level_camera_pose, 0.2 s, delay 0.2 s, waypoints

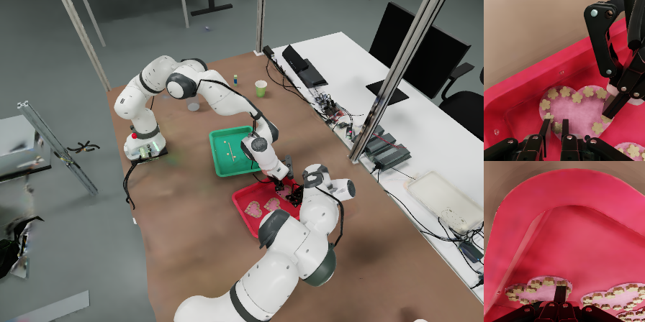R 226 1173 677, -56 76 32, -50 0 -87, 0. L 198 1176 739, 37 93 0, -1 1 -100, 16. Camera 1196, 0 79 61, 100 0 0
R556793419444576532450500413000 L549794435537593500499501400016

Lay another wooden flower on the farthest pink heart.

R556794419444577532450500413000 L549794434537593500499500400016
